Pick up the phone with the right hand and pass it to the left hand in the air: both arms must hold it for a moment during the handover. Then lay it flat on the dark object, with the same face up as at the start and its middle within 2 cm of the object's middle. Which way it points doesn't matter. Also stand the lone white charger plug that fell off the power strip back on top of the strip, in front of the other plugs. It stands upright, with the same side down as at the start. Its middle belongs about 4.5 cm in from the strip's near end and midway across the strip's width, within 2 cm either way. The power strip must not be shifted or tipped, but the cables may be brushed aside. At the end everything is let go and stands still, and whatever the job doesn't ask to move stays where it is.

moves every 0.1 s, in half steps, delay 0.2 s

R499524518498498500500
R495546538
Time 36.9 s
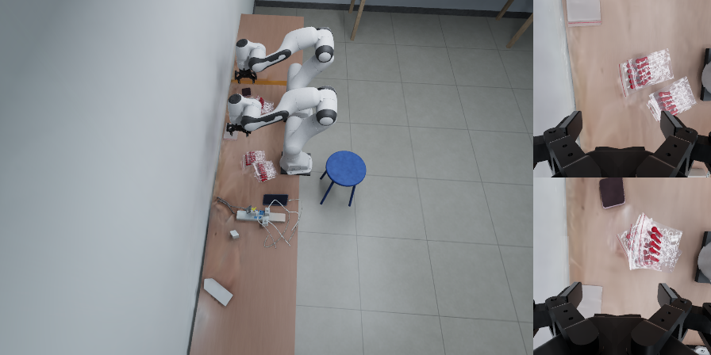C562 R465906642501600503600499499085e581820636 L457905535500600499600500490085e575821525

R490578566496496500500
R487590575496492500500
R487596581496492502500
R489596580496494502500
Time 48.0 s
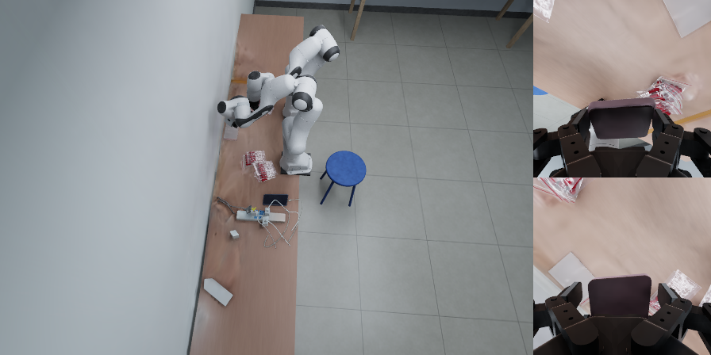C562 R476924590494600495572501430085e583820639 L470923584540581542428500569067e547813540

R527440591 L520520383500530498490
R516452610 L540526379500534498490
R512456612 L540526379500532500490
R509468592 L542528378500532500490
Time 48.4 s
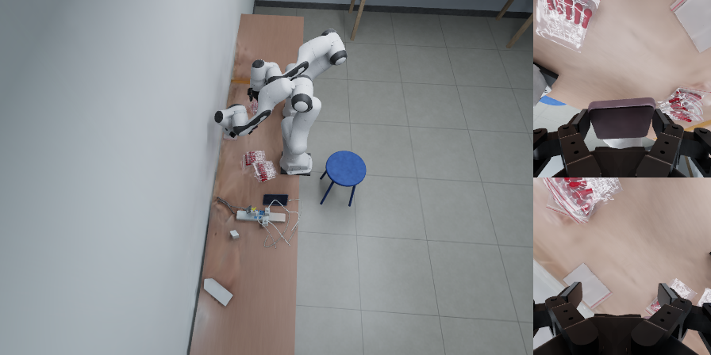C562 R482912604493600495571501430085e599831643 L470926562545581537438499578067e544813539

R509474574 L542528380498534500490
R505488536 L542528380498534498490
R502494514 L540532379500532498490
L540536379500532500490
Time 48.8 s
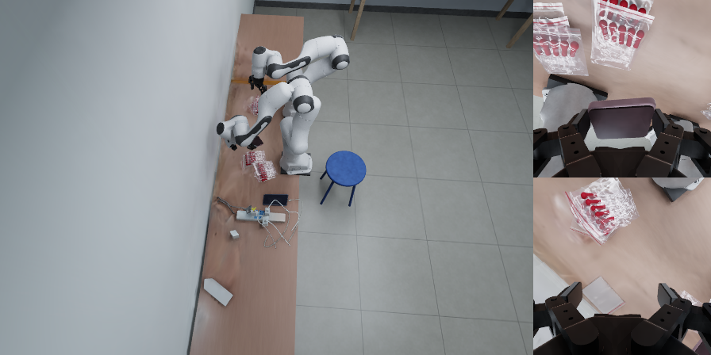C562 R484906621493600495571501430085e607838642 L479932537553582524459499591067e543812537

L540538379500532500490
L540538381498532500490
L538540381498532500490
L538544381498532500490
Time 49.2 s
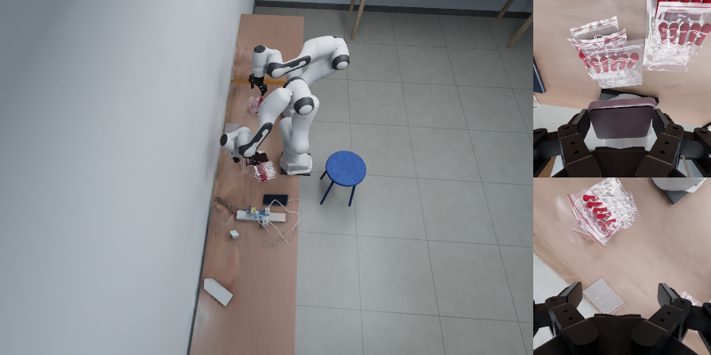C562 R484905622493600495572501430085e607839641 L488939511557581511482499598067e540812534

L540544383500532500490
L538544381500532500490
Re498496490 L538544381498532500490
Re498496490 L533538401498528498490
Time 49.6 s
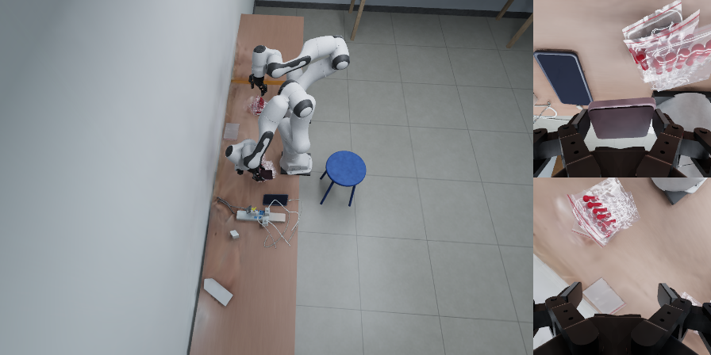C562 R484906622494600495572501430085e607839641 L496948487558582498506499600067e535812528

L525530421498522498490
L511514460500512500490
L500502486
hold
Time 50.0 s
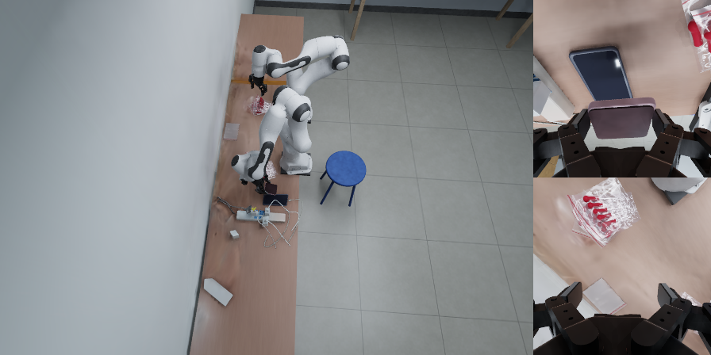C562 R484905622494600495572501430085e607839641 L502955468557581487523499597067e530813522

hold
hold
hold
hold
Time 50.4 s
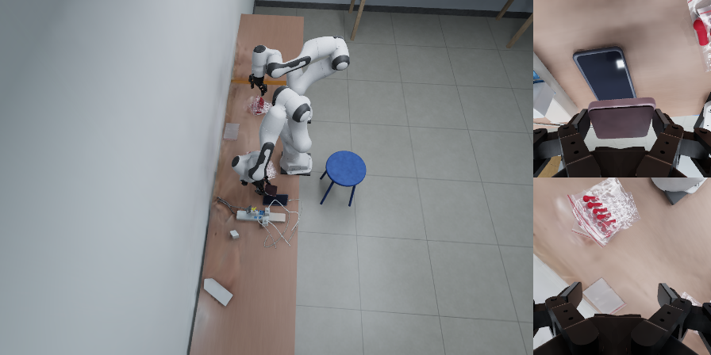C562 R484905622494600495572501430085e607839640 L502955467556582487524499597067e530813521

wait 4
L510522492
L520546485
L527566481
L525564479
L519550481
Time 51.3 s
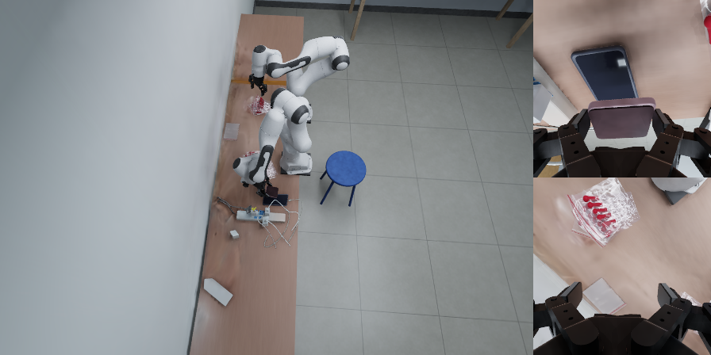C562 R484905622494600495572501430085e607839640 L505961466557581487524499597067e527814517

L515544483
L512540490
L508536490
L504524494
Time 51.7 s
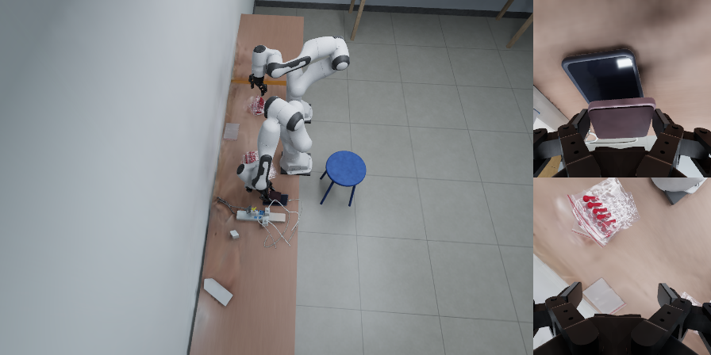C562 R484905622494600495572501430085e607839640 L509970463557581487524499597067e520816509

L502518496
L502510498
L500506498
hold
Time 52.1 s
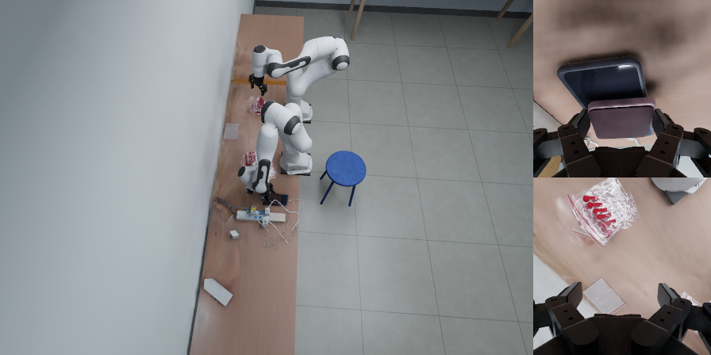C562 R484905622494600495572501430085e607839640 L510975461557581487524499597067e516819504

hold
hold
hold
hold
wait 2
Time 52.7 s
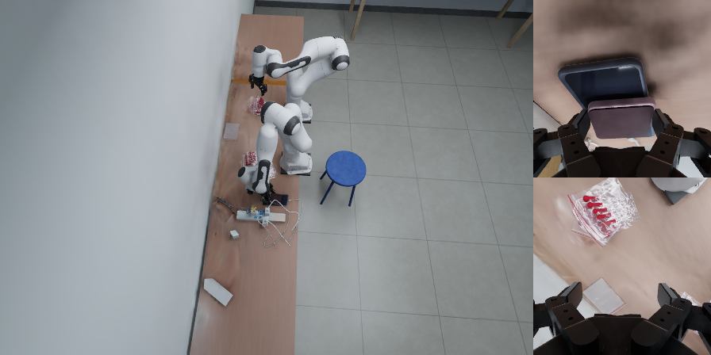C562 R484905622494600495572501430085e607839640 L510976461557581487524499597067e516819504

hold
L500500500500500500518
L500500500500500500518
L500500500500500500518
L500500500500500500509
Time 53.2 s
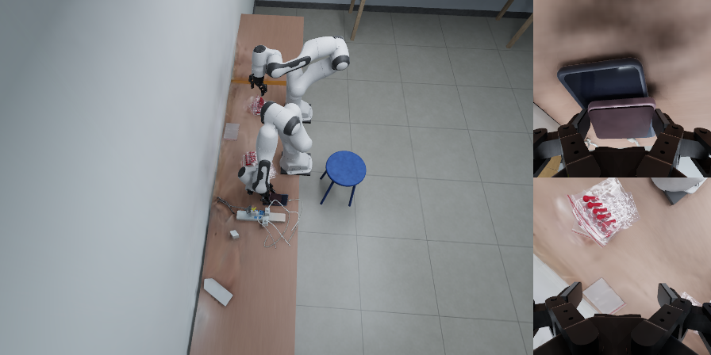C562 R484905622494600495572501430085e607839640 L510976461557581487524499597071e516819504

hold
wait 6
L492476508
L485450517
L463420527
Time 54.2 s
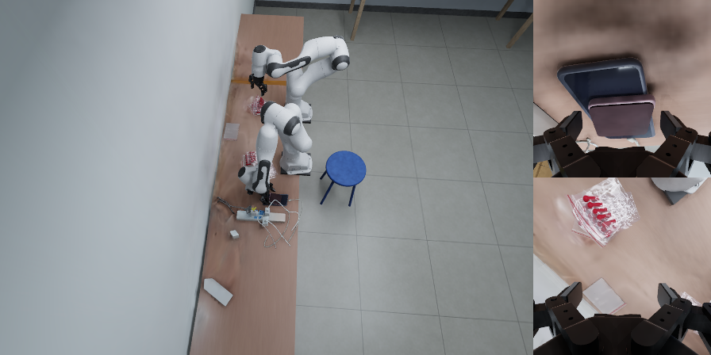C562 R484905622494600495572501430085e607839640 L509975461557581487524499597085e517819505

L445410532
L412430513500488512478
L396450490501476526478
L391468468501474530482
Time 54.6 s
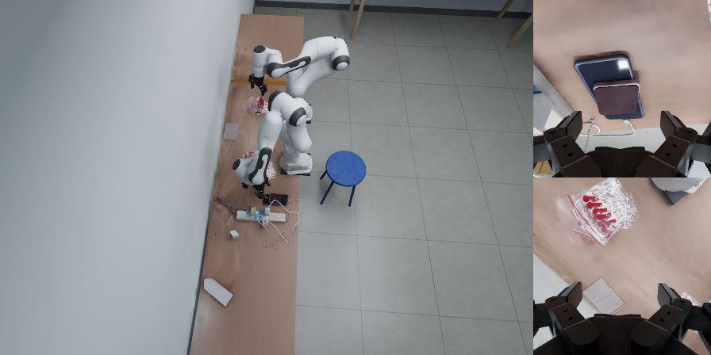C562 R484905622494600495572501430085e607839640 L500960466555583487523501597083e525814516

L393472468501476528492
L392480458501476528500
L398484441503474530500
L417498417501478526500
